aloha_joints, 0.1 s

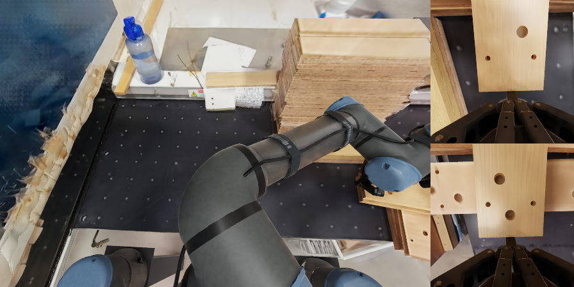R joints -144 -111 -99 -62 92 -136, 240 -849 107, 1 4 -100, 99 -16 1, 0. L joints -149 -138 -55 -75 89 39, 301 -460 101, -1 -4 -100, -99 16 0, 0. Camera 78 4 742, 48 4 -87, 5 -100 -1
[-2.592, -2.414, -0.955, -1.313, 1.545, 0.688, 0.00, -2.519, -1.931, -1.724, -1.088, 1.603, -2.375, 0.00]

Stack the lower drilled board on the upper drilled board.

[-2.599, -2.423, -0.939, -1.312, 1.541, 0.684, 0.00, -2.521, -1.938, -1.717, -1.096, 1.608, -2.379, 0.00]
